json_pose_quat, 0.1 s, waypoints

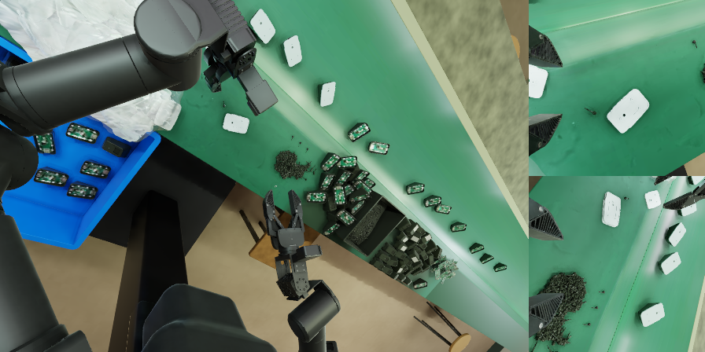R 274 -120 103, 63 37 -68, 50 -86 0, 63. L 425 181 62, -13 -36 -92, -94 34 0, 56. Camera 350 312 714, -9 -50 -86, 60 -72 35
{"right": {"position": [0.274, -0.120, 0.103], "rotation": [0.103, -0.885, -0.240, -0.387], "gripper": 0.063}, "left": {"position": [0.425, 0.181, 0.062], "rotation": [0.158, 0.562, -0.804, 0.112], "gripper": 0.056}}

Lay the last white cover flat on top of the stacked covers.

{"right": {"rotation": [0.105, -0.883, -0.247, -0.385]}, "left": {"position": [0.433, 0.190, 0.060], "rotation": [0.161, 0.539, -0.820, 0.107], "gripper": 0.057}}
